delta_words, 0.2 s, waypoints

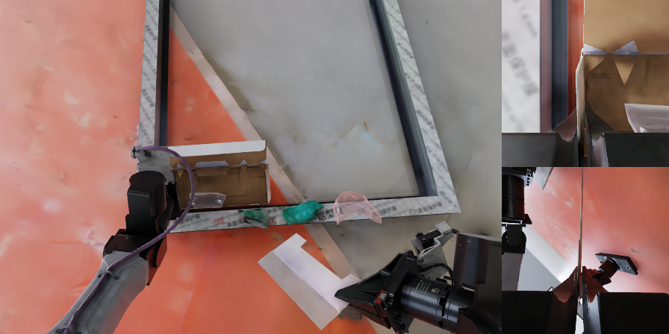R 147 587 26, -62 70 34, 44 68 -59, 2. L -183 761 246, -4 65 76, 100 -2 7, 2. Camera 810, 0 93 38, 100 0 0

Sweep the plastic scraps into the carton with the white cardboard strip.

R left 8 down 5 away 8 tipleft 2 close 2 L right 0 close 1
